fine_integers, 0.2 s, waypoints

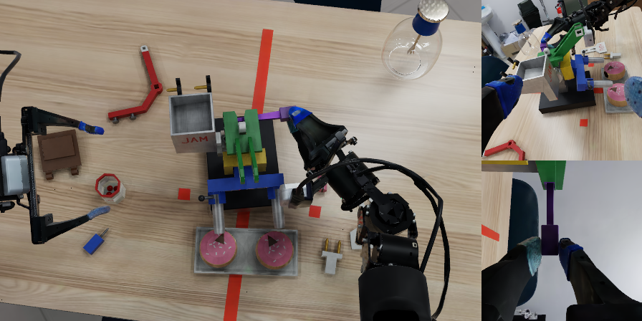R 394 -60 142, 70 72 2, -3 -1 100, 14. L 250 172 234, 25 -96 -14, -93 -20 -30, 91. Camera 60 -25 895, 32 4 -95, 12 -99 0
39423,-6043,14205,6942,17472,17810,1363,25049,17229,23408,13617,-14416,15156,9091

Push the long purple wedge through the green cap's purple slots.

39003,-4856,14219,6803,17392,17820,0,25054,17253,23423,13619,-14422,15155,9104
